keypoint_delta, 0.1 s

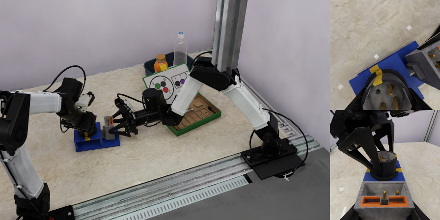R -204 846 920, -97 17 -19, -19 -1 98, 58. L -291 830 901, 16 86 48, 95 0 -32, 56. Camera 909, 0 64 77, 100 1 0

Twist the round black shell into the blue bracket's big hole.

R500500500493500540508500460 L491502502480500496563500482
